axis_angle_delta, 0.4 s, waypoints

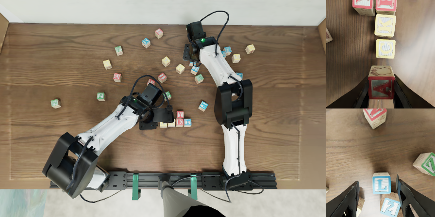R 548 -131 62, 41 -3 -91, -15 -99 -3, 50. L 240 45 65, 6 -26 -96, -100 -6 -5, 29. Camera 29 18 909, 30 -1 -95, 1 -100 1

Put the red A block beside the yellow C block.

right position: 0.1 -0.5 -2.4; rotation: -0.23 0.92 -0.32 1.8; gripper: 5.0
left position: -0.2 -0.2 -2.6; rotation: 0.56 0.83 -0.02 3.7; gripper: 1.8
